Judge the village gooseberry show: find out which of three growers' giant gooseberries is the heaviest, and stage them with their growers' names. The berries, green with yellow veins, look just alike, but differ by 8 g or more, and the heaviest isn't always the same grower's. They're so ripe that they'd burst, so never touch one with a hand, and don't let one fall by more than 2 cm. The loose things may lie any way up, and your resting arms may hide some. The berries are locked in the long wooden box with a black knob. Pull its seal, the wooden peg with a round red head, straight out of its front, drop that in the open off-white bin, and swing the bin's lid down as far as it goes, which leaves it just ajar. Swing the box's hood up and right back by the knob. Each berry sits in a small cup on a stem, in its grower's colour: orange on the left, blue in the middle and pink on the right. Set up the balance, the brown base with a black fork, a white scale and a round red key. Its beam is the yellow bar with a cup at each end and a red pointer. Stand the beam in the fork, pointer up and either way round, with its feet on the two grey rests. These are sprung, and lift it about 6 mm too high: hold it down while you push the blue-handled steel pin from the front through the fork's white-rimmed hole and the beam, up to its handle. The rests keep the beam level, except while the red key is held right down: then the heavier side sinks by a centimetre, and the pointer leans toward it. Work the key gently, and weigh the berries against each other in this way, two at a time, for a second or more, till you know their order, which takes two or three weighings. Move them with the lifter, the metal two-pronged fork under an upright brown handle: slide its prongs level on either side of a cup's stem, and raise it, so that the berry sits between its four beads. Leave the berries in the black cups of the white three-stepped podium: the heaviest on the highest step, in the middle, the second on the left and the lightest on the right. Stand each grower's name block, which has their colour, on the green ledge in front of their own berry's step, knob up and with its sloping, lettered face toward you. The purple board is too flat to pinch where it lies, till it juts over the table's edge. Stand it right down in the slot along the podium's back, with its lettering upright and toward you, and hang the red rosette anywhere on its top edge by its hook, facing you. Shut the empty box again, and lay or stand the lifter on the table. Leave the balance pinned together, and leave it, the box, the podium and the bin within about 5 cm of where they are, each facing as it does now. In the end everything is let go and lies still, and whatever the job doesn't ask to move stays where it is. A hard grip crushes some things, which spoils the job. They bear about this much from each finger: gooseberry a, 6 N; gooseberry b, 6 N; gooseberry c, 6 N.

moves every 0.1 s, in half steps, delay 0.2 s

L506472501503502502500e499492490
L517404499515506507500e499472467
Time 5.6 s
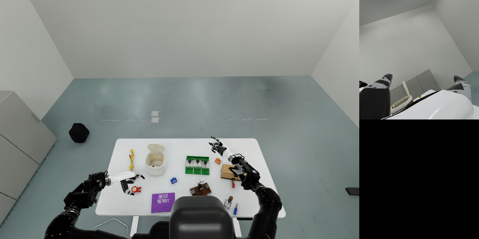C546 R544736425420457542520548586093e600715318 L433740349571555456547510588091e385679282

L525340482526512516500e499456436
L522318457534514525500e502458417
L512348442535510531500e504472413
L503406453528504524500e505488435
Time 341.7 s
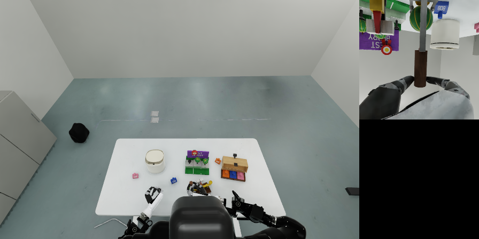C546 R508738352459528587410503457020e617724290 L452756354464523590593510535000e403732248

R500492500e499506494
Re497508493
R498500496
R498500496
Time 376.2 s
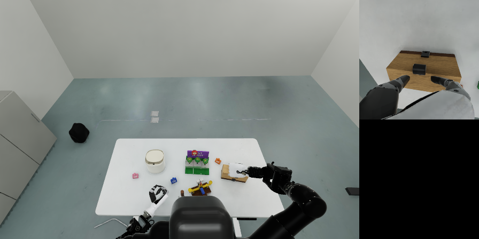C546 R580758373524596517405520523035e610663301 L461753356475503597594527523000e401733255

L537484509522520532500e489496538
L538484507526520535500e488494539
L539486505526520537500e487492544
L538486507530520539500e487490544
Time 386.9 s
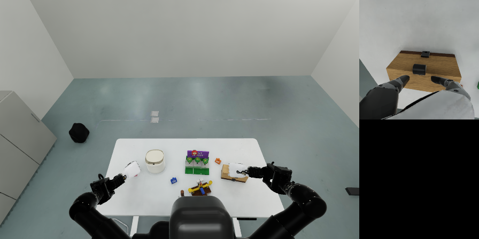C546 R580758373524596517405520523036e610663301 L413772387480594529581499559012e394685306

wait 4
L522494495498502492491e500496500
L577478482492506474491e501484498
L635454463488512455491e500474496
L660430453489516446491e501468494
L642424451491516450491e500470493
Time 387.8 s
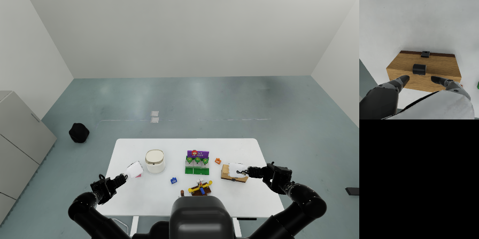C546 R580758373524596517405520523036e610663301 L429768383499597524582487556012e394683306

L594442466495512466491e500480496
L537474485498506487491e499490497
L507494497
hold
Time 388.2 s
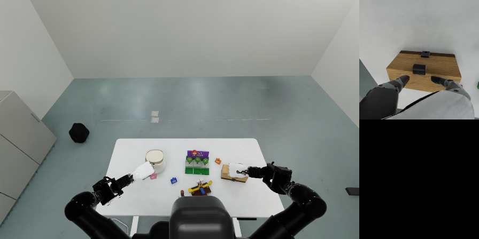C546 R580758373524596517405520523036e610663301 L449757376525595518580469551012e395678305

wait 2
L510498504e504498505
L537494516499498502491e516496519
L574490529499498506491e533494539
L610482530500502512491e549488554
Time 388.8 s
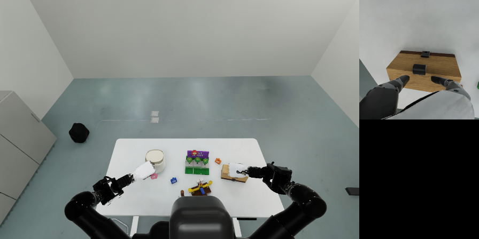C546 R580758373524596517405520523036e610663301 L450757377524595518580470552012e396678306

L631480524499504516491e567482562
L641476511504506521491e581476564
L639476496507508528491e591470558
L626476481509512531491e596466547
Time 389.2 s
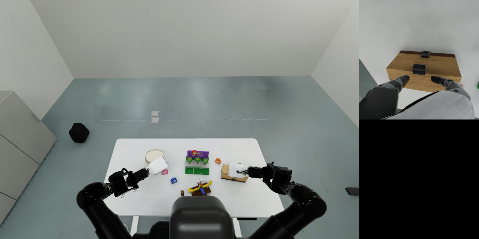C546 R580758373524596517405520523036e610663301 L473753383512598518582480554012e408674317

L606476473515512533491e593466536
L583476471516512531491e584470523
L561482474513512524491e566476515
L537488485509508515491e542486507
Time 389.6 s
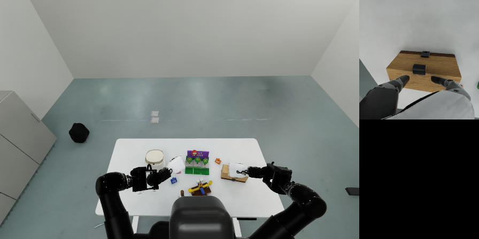C546 R580758373524596517405520523036e610663301 L491749380493597525587494549012e423669324

L517496492505502508491e520494503
L507500497
L503500499
hold
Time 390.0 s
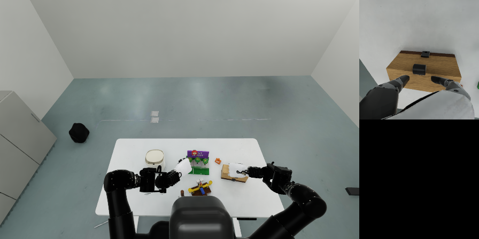C546 R580758373524596517405520523036e610663301 L498747377485594531589500546012e431667326

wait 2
L499536506e510520511
L495612511e536566529
L498674496e557606537
L509652477e550596526
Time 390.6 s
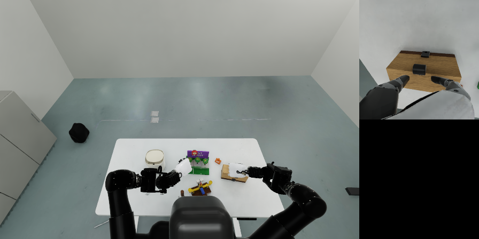C546 R580758373524596517405520523036e610663301 L497756380485593533589498546012e434672328

L513578475494504499491e526552511
L507522488
hold
hold
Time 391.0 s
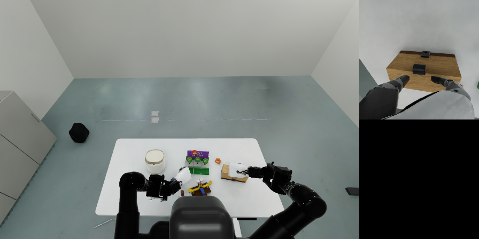C546 R580758373524596517405520523036e610663301 L498775377485594530589499545012e440684332

hold
L500506500
L500510500
L499512497
L499510497
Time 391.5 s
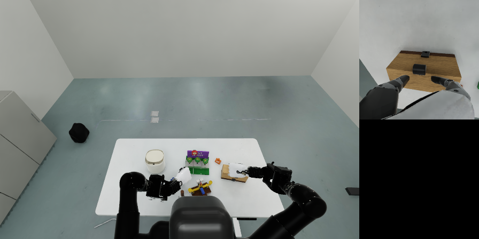C546 R580758373524596517405520523036e610663301 L498776377485594530589499545012e440684332

L500506500e484520499
L499506502e479522499
L490514501
L496510500
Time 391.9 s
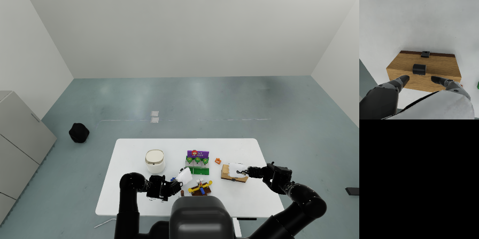C546 R580758373524596517405520523036e610663301 L499777377486594531590499545012e439687332

L500508500
L500508500e487520499
L500510500e485524498
L489516498
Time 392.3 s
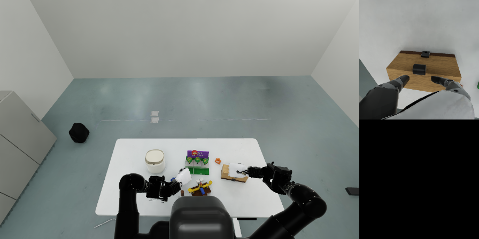C546 R580758373524596517405520523036e610663301 L499778377486594531590499544012e438689332

L496508500
L500506500
L500508500
L500506500e486520496
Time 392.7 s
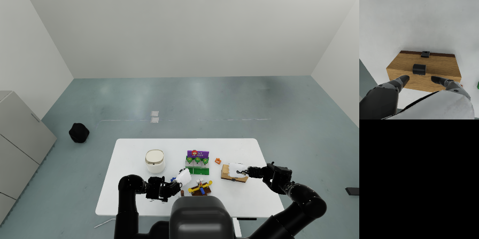C546 R580758373524596517405520523036e610663301 L498780377485594530589499545012e436692332

L498502499500498500518e485516498
L489506498499496502518
L496502500500500500511
hold
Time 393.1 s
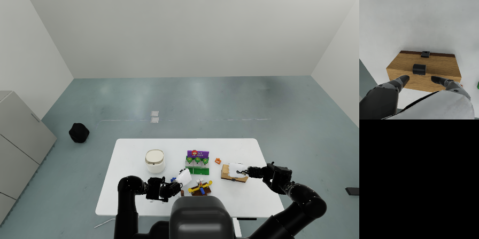C546 R580758373524596517405520523036e610663301 L498781377485594531589499545017e435694331

hold
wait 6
L503488495
L505478491
L504476498
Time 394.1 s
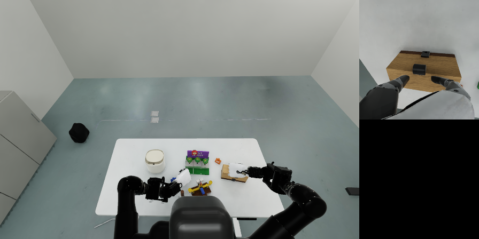C546 R580758373524596517405520523036e610663301 L498781376485594530589500545022e434694331

L503476499
L504472498e483494497
L503474499e483500497
L494494499
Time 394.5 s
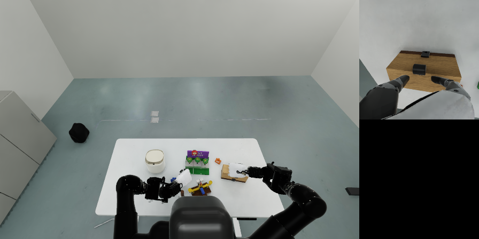C546 R580758373524596517405520523036e610663301 L500775375486594531589499545022e433692331

hold
hold
hold
L476462546513496501500e489478498
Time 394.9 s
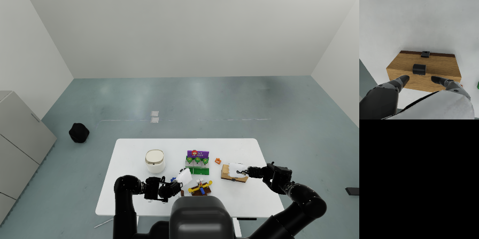C546 R580758373524596517405520523036e610663301 L499775375486594531589499545022e430689330

L421370640543488503500e465432488
L375282700568480504500e446400474
L413342630547484500500e463432480
L443390570529490499500e475456483
L471446532513496501500e489478491
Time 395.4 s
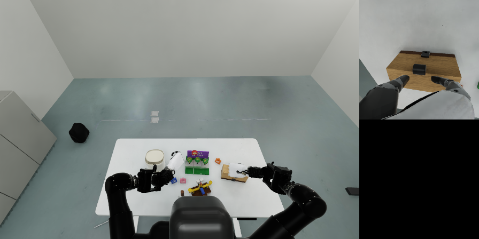C546 R580758373524596517405520523037e610663301 L482746402480580557585485551022e425679328

L487470518507498500500
L501496503
hold
hold
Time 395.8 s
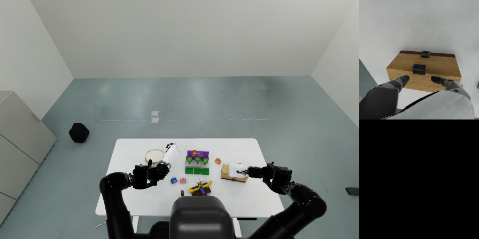C546 R580758373524596517405520523037e610663302 L479740406479576561584483551022e423675326

hold
R490498508e494498506
R465496526505500496500e482498522
R430494549511498490500e465496542
R386498556515494491500e446500561
R348504552517492492500e430506572
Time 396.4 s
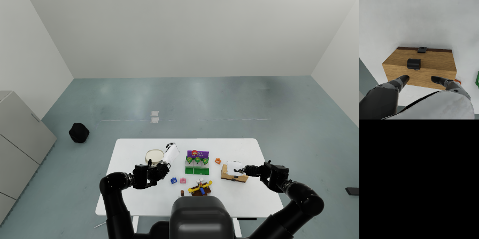C546 R574756379527594521406522525037e605663307 L478739406479576561584483551022e423675326

R319510535516488493500e417516578
R298514512517484496500e407526575
R291518485515482498500e402534569
R295520456513482501500e401540559
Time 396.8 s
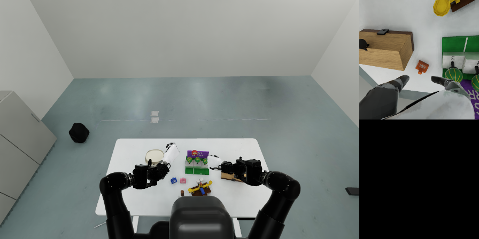C546 R540756389530588536405522524037e591666320 L478739406479576561584483551022e423675326

R313518437510482504500e407544544
R344514430507484504500e422542532
R383508438505488503500e438534521
R429506454502492504500e460522511
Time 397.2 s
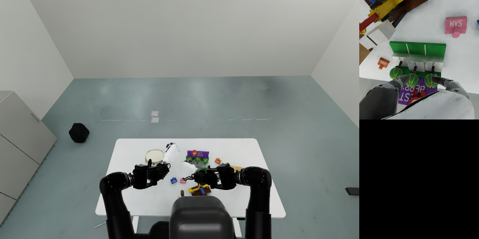C546 R507757382525585546403519517037e576672329 L478739406479576561584483551022e423675326

R470504477e483510504
R494504491
R499502494
R498502496
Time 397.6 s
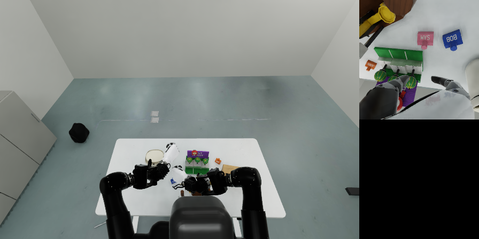C546 R495758375521585549402517513037e568676331 L479739406479576561584483551022e423675326

R498502496
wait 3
R500516500
R500532500
R502544501498500499496
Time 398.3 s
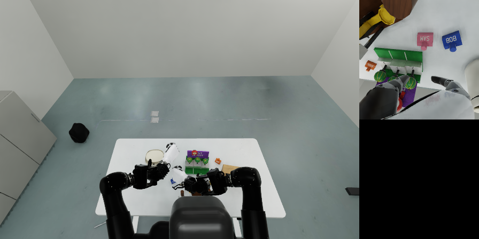C546 R494759374521585549402517513037e568677331 L479739406479576561584483551022e423675326

R502542504
R502538504
R501530503
R500524504e504532505
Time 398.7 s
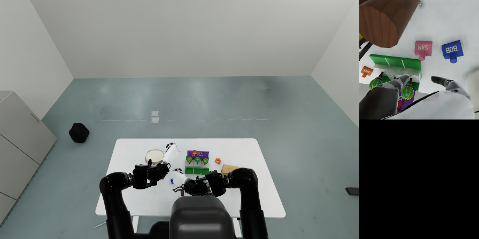C546 R494767374521585548402517512037e567682333 L479739406479576561584483551022e423675326

R501514506e508528502
R504514505
R505512508
R503514507
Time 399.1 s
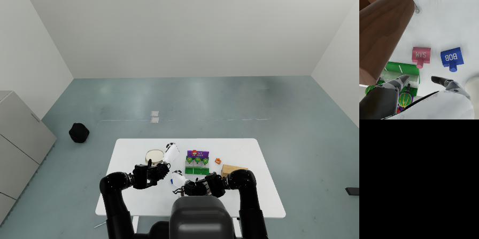C546 R494771373521585548402517512037e567687333 L479739406479576561584483551022e423675326

R501514506
R501514506
R501510506e504518500
R502504504e506514501
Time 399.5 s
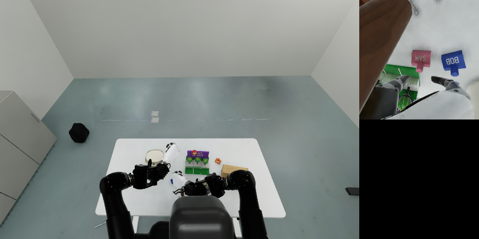C546 R494774374521585548402517512037e567689334 L479739406479576561584483551022e423675326

R504500505
R505498508
R503498507
R503498507
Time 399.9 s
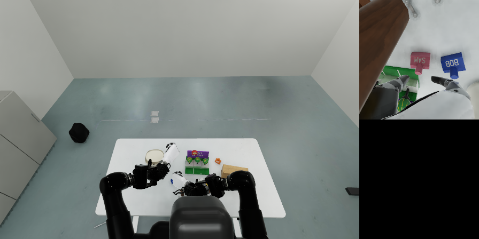C546 R494775374521585548402517512037e567691334 L479739406479576561584483551022e423675326

R501498506
hold
hold
hold
hold
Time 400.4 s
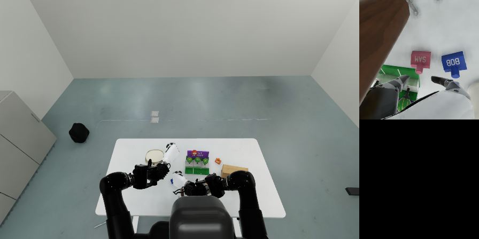C546 R494775374521585548402517512037e567691334 L479739406479576561584483551022e423675326

R502508504
R505516508
R507528511
R506534513
R506528509
R503520502
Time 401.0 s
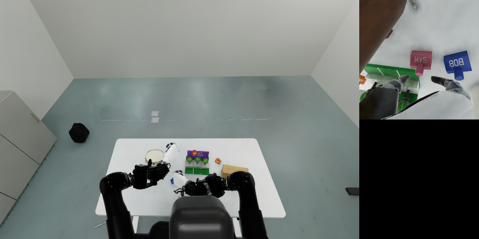C546 R495778377521585549402517513037e567693334 L479739406479576561584483551022e423675326

R501510498500500500466
R499506497500500500466
R498504496500498500491
R498502496501498498491
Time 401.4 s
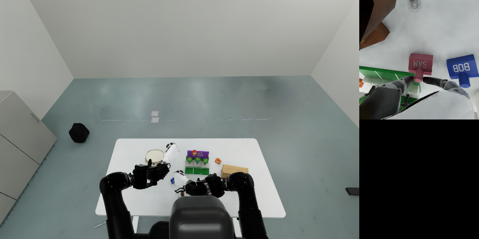C546 R496780378521585548402517513013e567695334 L479739406479576561584483551022e423675326

R499502497500500500491
R499494497
R500486496
R499470497
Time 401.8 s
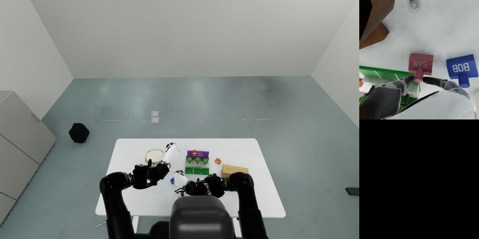C546 R496780378521585549402517513013e567694334 L479739406479576561584483551022e423675326

R499458497
R498462499
R498474499
R499488497
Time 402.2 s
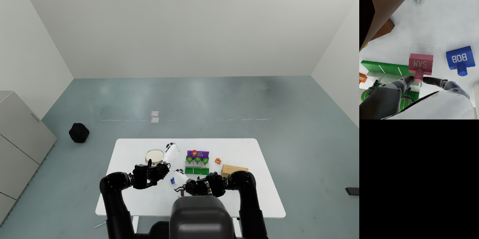C546 R496774378521585549402517513013e568691334 L479739406479576561584483551022e423675326

R499494497
R500500496
R500500496
hold
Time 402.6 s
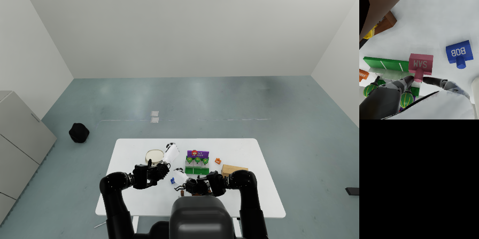C546 R496772378521585549402517513013e569689333 L479739406479576561584483551022e423675326

hold
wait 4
R507490507
R516482512
R536468529500502500491
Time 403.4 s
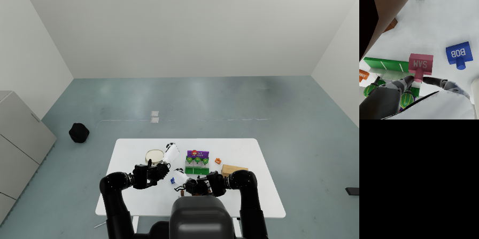C546 R497772378521585549402517513013e570688333 L479739406479576561584483551023e423675326

R552458541
R563472550503504499491
R564492549503506499491
R555502541
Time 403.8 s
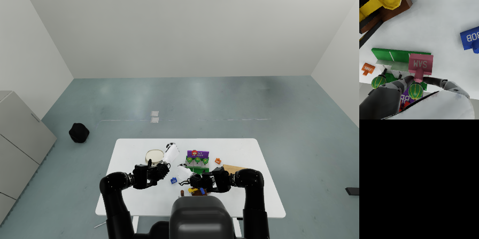C546 R505765385521585549402517513013e576683332 L479739406479576561584483551023e423675326

R545510534
R536518529500504500491e500498500
R532522524e494498501
R521514520
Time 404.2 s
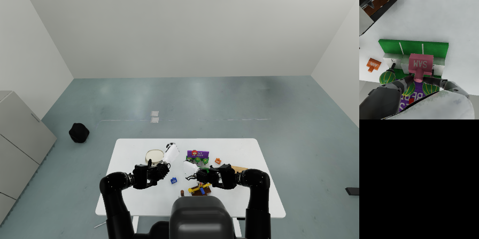C546 R514767391522585548403517516013e580683331 L479739406479576561584483551023e423675326

R517512515
R514510511
R514510511
R513510510e490496501
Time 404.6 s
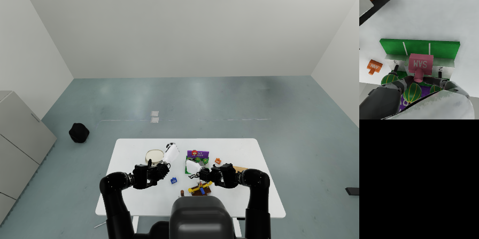C546 R517770394523585548403517516013e579683331 L479739406479576561584483551023e423675326

R514512511e487496502
R509508512503502499491
R508506510
R504506505
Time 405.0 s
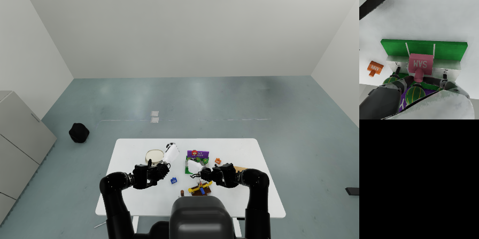C546 R520772395523585548403516517013e579683331 L479739406479576561584483551023e423675326

R504502505
hold
hold
hold
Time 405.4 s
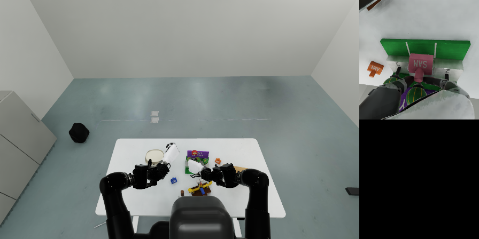C546 R520772396523585548403516518013e579683331 L479739406479576561584483551023e423675326

hold
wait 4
R498510499
R498518499
R500512500
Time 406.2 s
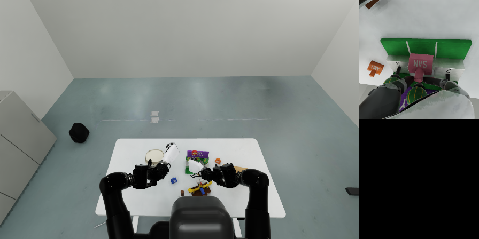C546 R520773396523584548403517518013e579684331 L479739406479576561584483551023e423675326

R499510502
R499512502
R500516500e486502503
R500514500e486500503
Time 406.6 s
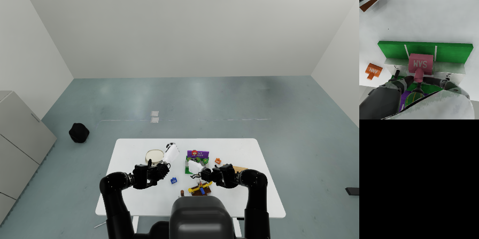C546 R520776396523584548403517518013e578686332 L479739406479576561584483551023e423675326

R499506502
R497504501
R500506500
R500504500500500500514
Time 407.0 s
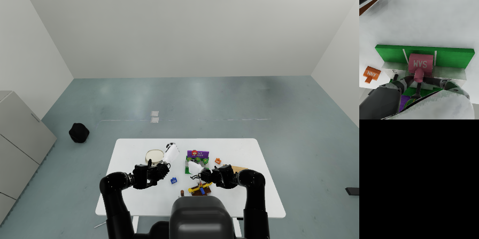C546 R520778396523584548403517518013e576686332 L479739406479576561584483551023e423675326

R500504500500500500512
R500504500498500499509
hold
hold
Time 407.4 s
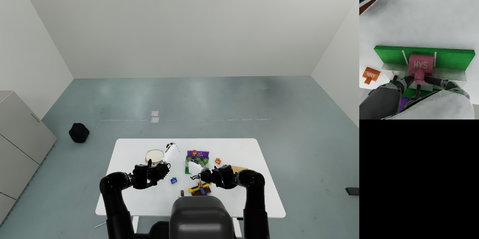C546 R520779396524585548403517518017e576687332 L479739406479576561584483551023e423675326

hold
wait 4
R498492496
R496484491
R485468479499498502505
